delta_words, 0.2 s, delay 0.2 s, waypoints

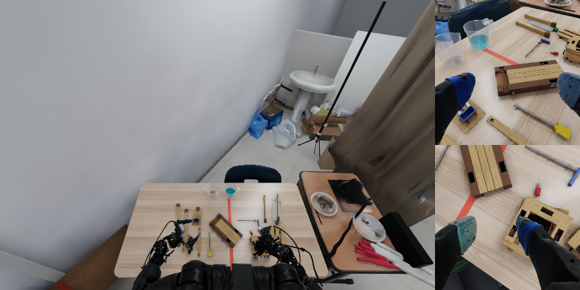R 212 1048 325, -42 75 50, 85 15 50, 38. L -114 1023 385, 79 19 58, 58 2 -81, 81. Camera 1221, 0 71 71, 100 -1 0

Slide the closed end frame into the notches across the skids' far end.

R right 3 down 28 away 20 tipnear 25 cw 10 tipright 12 close 1 L left 17 down 12 away 10 tipnear 1 cw 3 close 1
